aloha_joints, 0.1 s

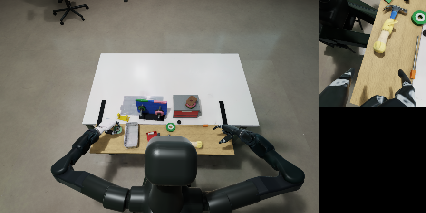R joints -64 -88 75 -11 33 2 17, 388 -305 178, -16 47 -87, 95 30 -2, 79, tips 8 76 177, 7 170 187, -5 90 119, -23 94 124, -42 95 121. L joints -41 72 -54 7 4 -9 -4, 455 343 80, 3 -30 -95, 92 -37 14, 29, tips -14 109 165, -14 164 173, 1 110 113, 22 112 112, 38 116 113. Camera -89 12 1257, 53 4 -85, 4 -100 -1
[-0.715, 1.258, -0.942, 0.114, 0.068, -0.162, -0.068, 0.31, -0.014, 0.109, 0.165, -0.014, 0.164, 0.173, 0.001, 0.110, 0.113, 0.022, 0.112, 0.112, 0.038, 0.116, 0.113, -1.116, -1.530, 1.311, -0.186, 0.573, 0.038, 0.295, 0.87, 0.008, 0.076, 0.177, 0.007, 0.170, 0.187, -0.005, 0.090, 0.119, -0.023, 0.094, 0.124, -0.042, 0.095, 0.121]

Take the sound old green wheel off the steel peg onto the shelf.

[-0.715, 1.229, -0.951, 0.172, -0.009, -0.159, -0.112, 0.00, -0.014, 0.109, 0.165, -0.014, 0.164, 0.173, 0.001, 0.110, 0.113, 0.022, 0.112, 0.112, 0.038, 0.116, 0.113, -1.116, -1.530, 1.311, -0.186, 0.573, 0.038, 0.295, 0.92, 0.008, 0.076, 0.177, 0.007, 0.170, 0.187, -0.005, 0.090, 0.119, -0.023, 0.094, 0.124, -0.042, 0.095, 0.121]
